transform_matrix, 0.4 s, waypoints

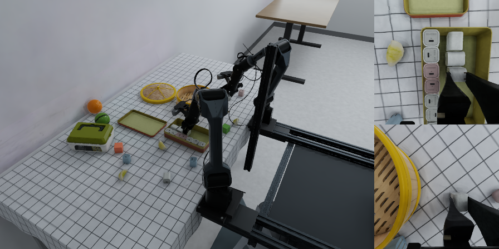R 222 -395 28, 25 -19 -95, -61 -79 -1, 29. L 273 12 41, 30 -3 -95, -8 -100 0, 34. Camera -213 932 875, 37 -70 -61, -88 -47 1
right matrix: 0.750 -0.611 0.254 0.222 -0.582 -0.791 -0.186 -0.395 0.315 -0.009 -0.949 0.028; gripper: 0.029
left matrix: 0.950 -0.079 0.303 0.273 -0.075 -0.997 -0.026 0.012 0.304 0.002 -0.953 0.041; gripper: 0.034

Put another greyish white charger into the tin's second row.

right matrix: 0.754 -0.608 0.250 0.220 -0.579 -0.794 -0.184 -0.395 0.310 -0.006 -0.951 0.050; gripper: 0.017
left matrix: 0.950 -0.079 0.303 0.273 -0.075 -0.997 -0.027 0.012 0.304 0.003 -0.953 0.041; gripper: 0.049
